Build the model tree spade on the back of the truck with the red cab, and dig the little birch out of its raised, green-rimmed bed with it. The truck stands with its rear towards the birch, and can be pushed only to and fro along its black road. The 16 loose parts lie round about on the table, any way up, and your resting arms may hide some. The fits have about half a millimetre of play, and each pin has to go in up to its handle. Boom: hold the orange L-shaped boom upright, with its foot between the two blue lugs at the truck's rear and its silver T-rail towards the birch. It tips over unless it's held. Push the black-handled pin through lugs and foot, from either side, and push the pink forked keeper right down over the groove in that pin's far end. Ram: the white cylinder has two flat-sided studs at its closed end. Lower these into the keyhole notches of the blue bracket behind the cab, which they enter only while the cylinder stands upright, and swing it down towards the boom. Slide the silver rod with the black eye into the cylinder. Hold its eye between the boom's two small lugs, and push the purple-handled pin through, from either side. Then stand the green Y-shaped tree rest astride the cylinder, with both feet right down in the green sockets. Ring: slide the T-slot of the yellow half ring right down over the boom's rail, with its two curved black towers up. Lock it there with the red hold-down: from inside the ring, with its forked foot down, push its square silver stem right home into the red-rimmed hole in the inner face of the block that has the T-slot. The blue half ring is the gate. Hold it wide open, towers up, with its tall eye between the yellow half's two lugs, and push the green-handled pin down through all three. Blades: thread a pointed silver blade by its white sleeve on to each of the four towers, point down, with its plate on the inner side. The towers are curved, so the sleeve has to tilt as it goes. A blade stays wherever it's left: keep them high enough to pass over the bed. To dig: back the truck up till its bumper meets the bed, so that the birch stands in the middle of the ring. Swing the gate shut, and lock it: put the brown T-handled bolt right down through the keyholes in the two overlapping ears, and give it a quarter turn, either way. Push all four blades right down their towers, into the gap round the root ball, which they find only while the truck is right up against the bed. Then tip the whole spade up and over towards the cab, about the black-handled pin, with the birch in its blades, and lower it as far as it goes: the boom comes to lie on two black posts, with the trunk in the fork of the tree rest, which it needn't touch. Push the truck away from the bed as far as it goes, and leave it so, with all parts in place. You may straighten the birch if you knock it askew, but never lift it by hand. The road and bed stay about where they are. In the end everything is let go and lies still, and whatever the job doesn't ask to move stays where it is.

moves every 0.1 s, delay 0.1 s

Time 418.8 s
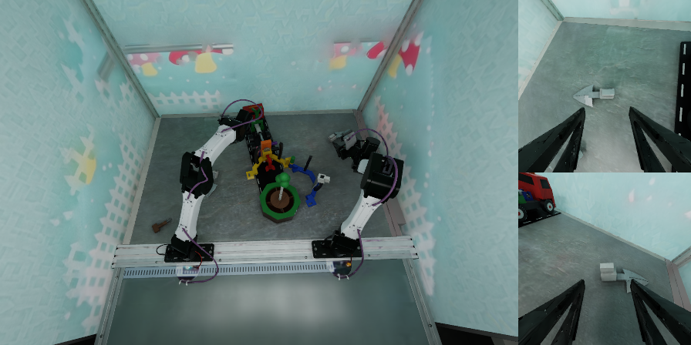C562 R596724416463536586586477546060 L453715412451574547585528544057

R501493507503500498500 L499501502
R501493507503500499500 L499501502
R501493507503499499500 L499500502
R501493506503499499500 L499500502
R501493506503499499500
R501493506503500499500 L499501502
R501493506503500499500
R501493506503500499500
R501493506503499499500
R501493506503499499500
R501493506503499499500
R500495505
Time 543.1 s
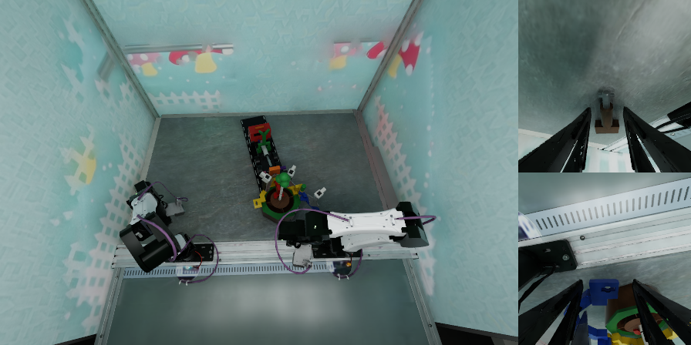C562 R535721293498600504401497514064 L392738315486599491553500415042

R504503501
R505503501
R505503501
R505503501
R505503501
R505503501
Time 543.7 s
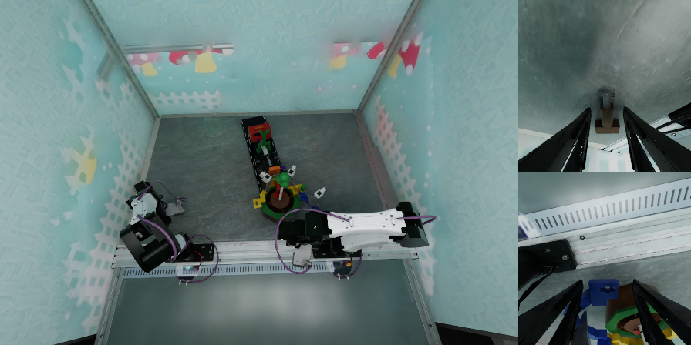C562 R535721293497600504401497514064 L392738315486599491554500416042

R505503501
R504502501
R503501501
R502500501
R502500501
R502500501
R502500501
R502500501
R502500500
R502500500
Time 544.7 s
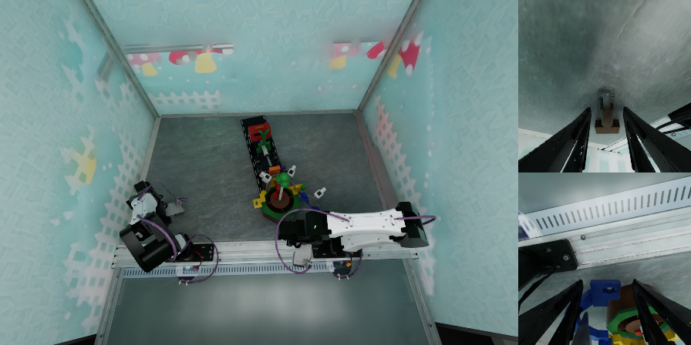C562 R535721293498600504401498514064 L392738315486599491554500416042

R502500500
R502500500
hold
R502500500
R502500500500500499460 L500500500500500500460
R501500500500500499460 L500500500500500500460
R500500500500500500460 L500500500500500500474
R500500500500500500464 L500500500500500500487
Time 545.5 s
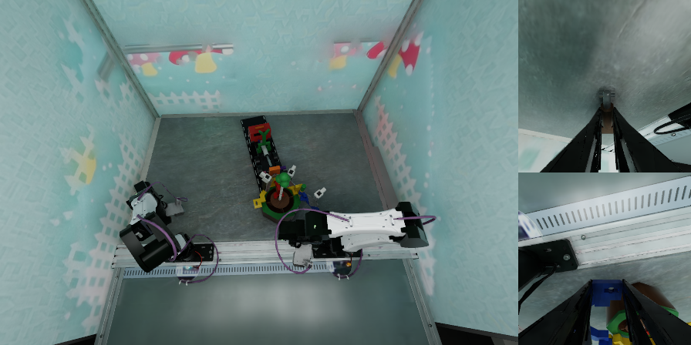C562 R535721293499600504401498514038 L392738315486599491554500416014

R500500500500500500464 L500500500500500500487
R500500500500500500464 L500500500500500500487
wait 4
R490498502500505501490 L500487502500499500490
R480497503499510501490 L500475503501498500490
R469495506499516502490 L503467514505492498490
R461492508498521503490 L506461526510487497490
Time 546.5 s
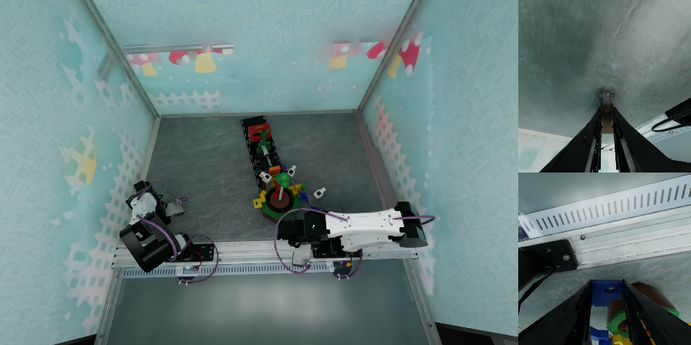C562 R534721293500600504401499517038 L392736315487599491554499416014

R457491511498523505490 L511466533513481495490
R458493513499523505490 L517473535515478491490
R459493515500523505490 L522479536515476488490
R459493517500524505490 L523481538515475486490
R459493520500524505490 L524482540515475485490
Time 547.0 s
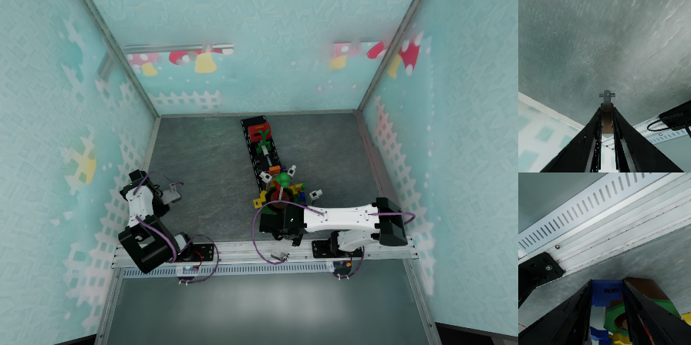C562 R523721297502600502408501540038 L393727324490599501568508427014

R461493522500524505490 L524481542515474484490
R462493524500524505490 L525480542514474483490
R463493525501524505490 L526479544514474482490
R465493527501525505490 L527479544514475480490
R466493529501525504490 L529478544513475479490
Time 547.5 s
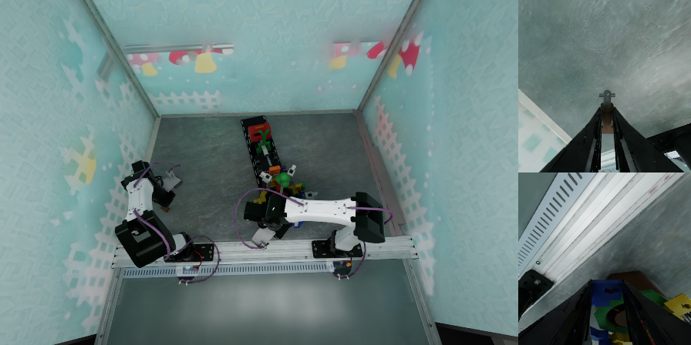C562 R510720305502600501425500566038 L401723337504599514587503451014

R468492531501525504490 L529477545512476478490
R470492532501525504490 L530475547512476478490
R474492532501523504490 L531474546511477477490
R477492531501522504490 L532473545510477476490
R480493529501520503490 L533472544509478475490
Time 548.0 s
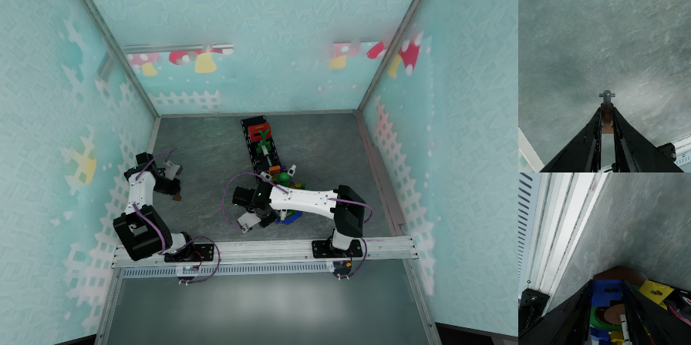C562 R500720316500600501447499585038 L409719348519595525596487476014

R483493527501519503490 L534470544508479474490
R486493524501516502490 L536469543507480474490
R488493522501514503490 L537468542506481473490
R490494520501513502490 L538467540504482472490
R490494519501512503490 L538465538503483471490
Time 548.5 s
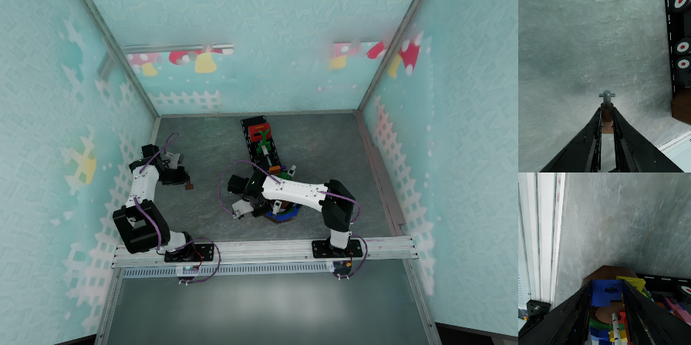C562 R496720324500600500464500593038 L420715359535588533593463499014

R491495520502512502490 L539464536501484471490
R492495517501511502490 L540463534500485470490
R494495513501508502490 L541462532498487470490
R495495511501507502490 L541462530497488469490
R496495508501505502490 L542460528496489470490
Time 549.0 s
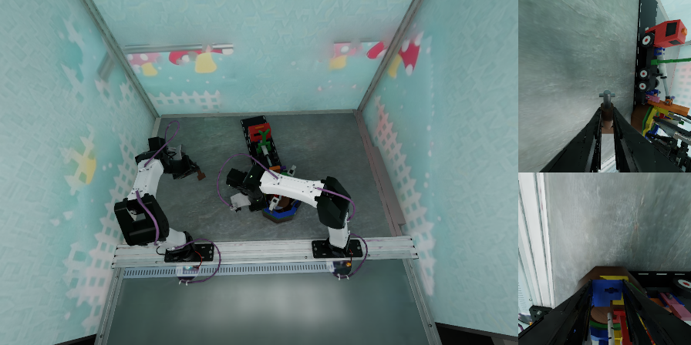C562 R494719329499600501474499596038 L430709367550578537579442517014

R496495506501504501490 L542460525495490470490
R496495505501504501490 L543458523494492470490
R496495505501503501490 L542458521492493469490
R496495505501503502490 L542457519491495470490
R496495504501503502490 L542457516490496470490
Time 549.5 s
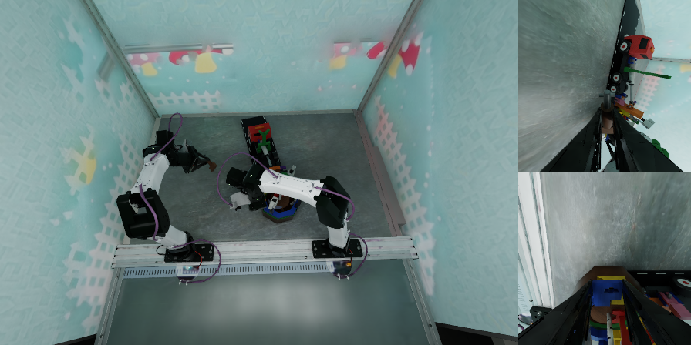C562 R494719330499600501475499597038 L442703373566566537556425535014

R496495504501503502490 L543455512489497471490
R496495504501503502490 L543455510488499471490
R497495504501503502490 L542454507486500472490
R497495504501503502490 L540455505486501473490
R496495504501503502490 L531461503491502479490
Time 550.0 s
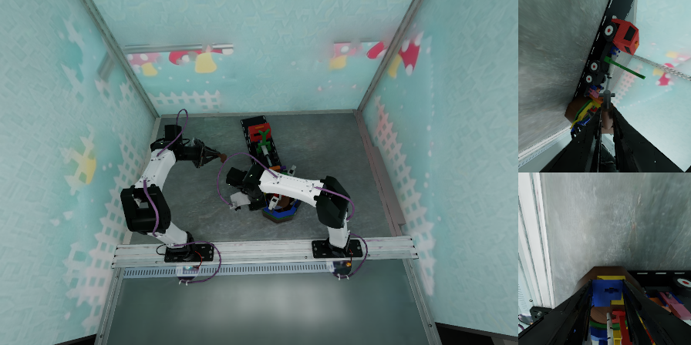C562 R494719330499600501475499597038 L455695376580552531531421553014

R497495504501503501490 L528463501492503481490
R497495504501503502490 L525464500494503483490
R497495504501503502490 L524465500495504485490
R496495504501503502490 L522467498496504486490
R497495504501503502490 L520468498498505488490
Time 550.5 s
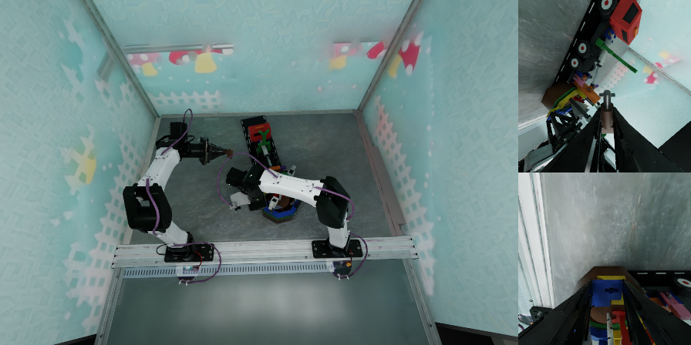C562 R494719330499600501475499597038 L463689376587542525517426565014

R497495504501503502490 L518469498499504489490
R497495504501503501490 L517470498500505490490
R497495504501503502490 L516471497501505491490
R497495504501503502490 L515470496502505491490
R496495504501503502490 L514471495503504492490
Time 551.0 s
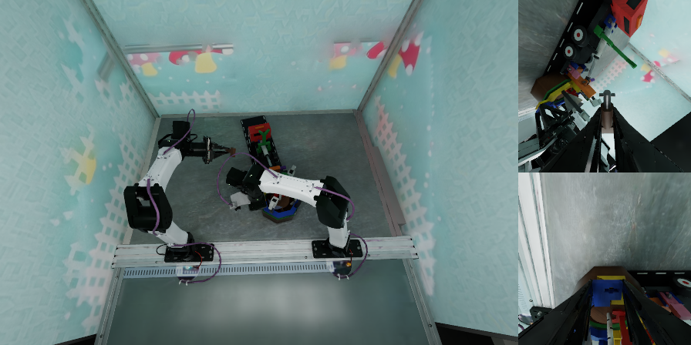C562 R494719330499600501475499597038 L467686375590538522512431571014

R496495504501503502490 L512472496504504493490
R496495504501503502490 L511474496505504493490
R497495504501503502490 L509474496506504494490
R497495504501503502490 L509474496506505494490
R497495504501503502490 L509475495506505494490
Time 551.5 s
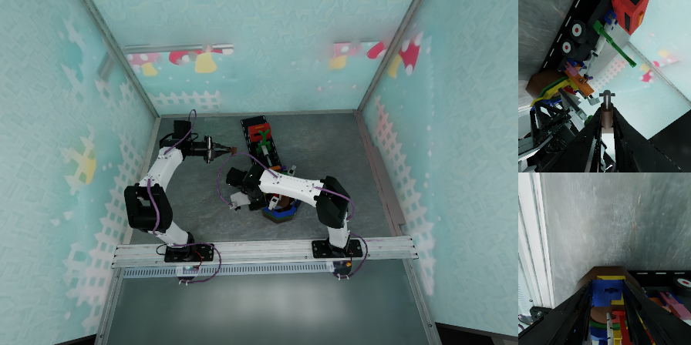C562 R494719330499600501475499597038 L468685375590537521510432573014

R496495504501503502490 L509475495506505494490
R496495504501503502490 L509475495506505494490
R497495504501503502490 L509475495506504494490
R497495504501503501490 L509476496506504494490
R496495504501503501490 L508476496506504494490
R496495504501503501490 L508476495506505495490
R496495503 L508477494506505495490
R497495503 L508477494506505495490
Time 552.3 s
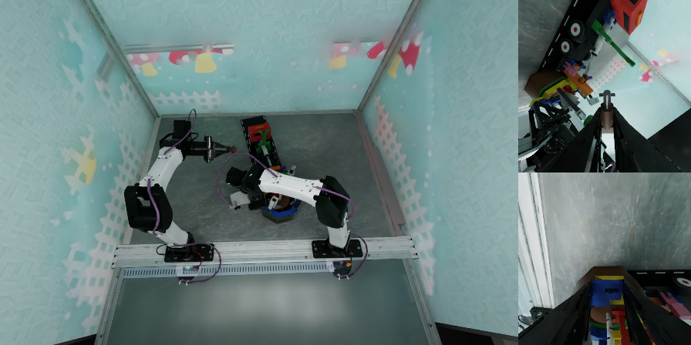C562 R494719330499600501476499597038 L468685376591536522510432573014

R497495503 L508477494506505495490
R497495502 L508477494506505495490
R496495502 L508477494506505495490
R496495502 L508477494506505495490
R496495502 L508478495506504495490
R496495502 L505480496506503496490
R496495502 L503486498504502498490
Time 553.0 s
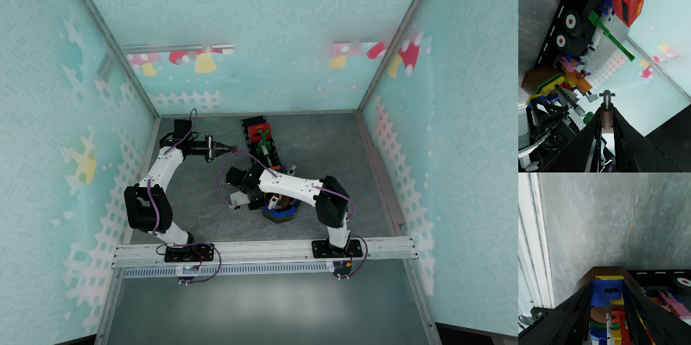C562 R494719330499600501477499597038 L470682374592533519510430571014

R497496502 L501491501503501499490
R498496502 L500495502
R498496502 L500498501
R498496501
R498496501
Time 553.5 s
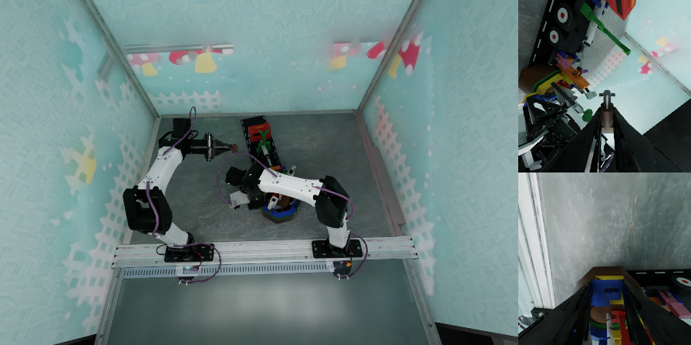C562 R493719330499600501477499597038 L470679374593531519510428569014

R498496501501500502526
R498496501501500502526
R498496501501500502525
R498496501
R498496501
R498496501
